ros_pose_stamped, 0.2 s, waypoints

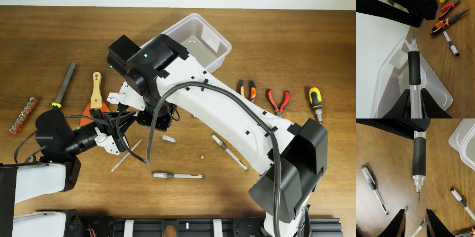R 257 34 176, 2 1 -100, 96 -29 2, 20. L 275 110 141, 52 -84 -15, -62 -26 -74, 10. Camera 39 -1 747, 36 -1 -93, 1 -100 1
right_pose: {position: {x: 0.2570, y: 0.0339, z: 0.1762}, orientation: {x: 0.804, y: 0.595, z: 0.012, w: 0.001}}
right_gripper: {position: 0.0204}
left_pose: {position: {x: 0.2751, y: 0.1098, z: 0.1414}, orientation: {x: 0.455, y: -0.606, z: 0.650, w: 0.056}}
left_gripper: {position: 0.0104}

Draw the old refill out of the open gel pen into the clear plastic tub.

right_pose: {position: {x: 0.2625, y: 0.0456, z: 0.1797}, orientation: {x: 0.808, y: 0.588, z: 0.023, w: -0.009}}
right_gripper: {position: 0.0197}
left_pose: {position: {x: 0.2753, y: 0.1099, z: 0.1413}, orientation: {x: 0.455, y: -0.606, z: 0.650, w: 0.056}}
left_gripper: {position: 0.0000}
